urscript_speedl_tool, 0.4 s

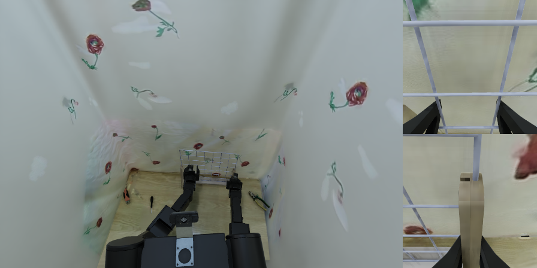R 210 1206 654, 8 36 93, 100 0 -9, 16. L -71 1141 700, 9 18 98, 100 2 -9, 55. Camera 1347, -1 75 66, 100 1 0

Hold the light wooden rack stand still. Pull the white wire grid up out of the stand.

speedl(in_tool([0.003, -0.008, 0.001, 0.02, 0.01, 0.00]), a=5) # right
rq_move(255) # right
speedl(in_tool([0.119, 0.000, -0.023, -0.01, 0.03, 0.01]), a=5) # left
rq_move(220) # left
